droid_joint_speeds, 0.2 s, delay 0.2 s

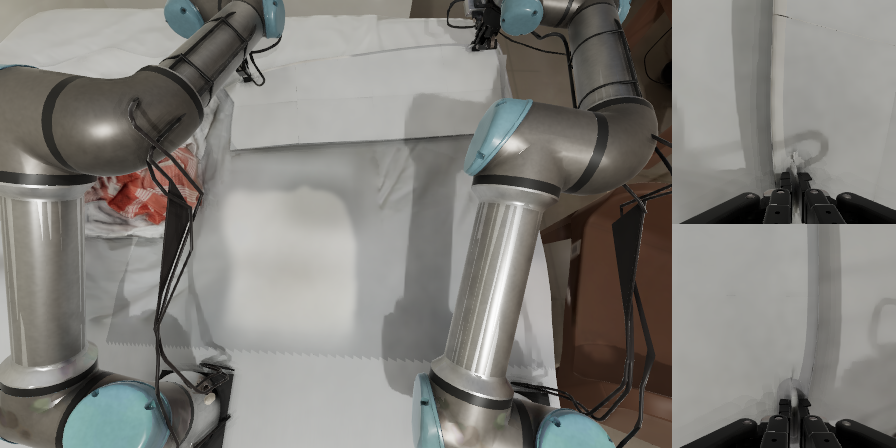R joints 79 -24 30 -110 -85 73, 953 -333 71, 26 4 -97, 96 12 26, 9. L joints 81 -37 53 -106 -92 -114, 830 304 57, 1 -3 -100, -96 -27 0, 9. Camera 81 1 757, 41 4 -91, 6 -100 -2

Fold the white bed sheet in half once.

[0.00, 0.00, -0.01, 0.00, 0.00, 0.00, 1.00, 0.00, 0.01, 0.00, -0.01, 0.00, 0.00, 1.00]
